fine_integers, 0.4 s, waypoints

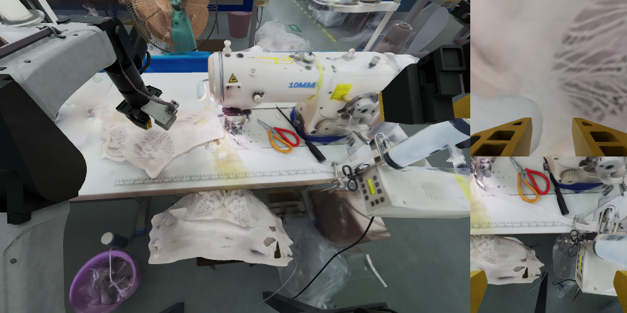R 269 -274 314, 49 0 -87, -2 -100 0, 94. L 517 183 68, 15 -1 -99, -85 51 -13, 28. Camera 116 -9 459, 55 -9 -83, -9 -99 5
26894,-27410,31364,30401,-253,7881,9400,51726,18286,6832,-14972,26160,-1247,2784

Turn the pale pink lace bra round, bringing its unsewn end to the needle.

26902,-27408,31379,30399,-253,7892,9400,49381,19722,13793,-14781,25846,-1623,2850
